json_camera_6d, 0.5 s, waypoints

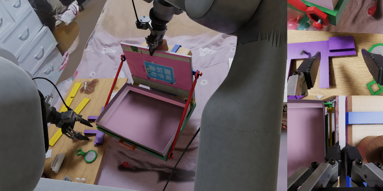R 33 -161 837, -10 47 87, 51 -73 46, 9. L -235 162 956, 72 47 50, -5 77 -64, 61. Camera 860, -22 -64 -74
{"right": {"position": [0.033, -0.161, 0.837], "rotation": [-0.853, -0.494, 0.166, 0.511, -0.729, 0.455], "gripper": 0.009}, "left": {"position": [-0.235, 0.162, 0.956], "rotation": [0.687, -0.437, -0.580, -0.052, 0.767, -0.639], "gripper": 0.061}}

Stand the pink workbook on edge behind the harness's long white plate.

{"right": {"position": [0.034, -0.171, 0.818], "rotation": [-0.855, -0.492, 0.164, 0.508, -0.730, 0.458], "gripper": 0.019}, "left": {"position": [-0.199, 0.188, 0.979], "rotation": [0.686, -0.438, -0.581, -0.056, 0.764, -0.643], "gripper": 0.057}}
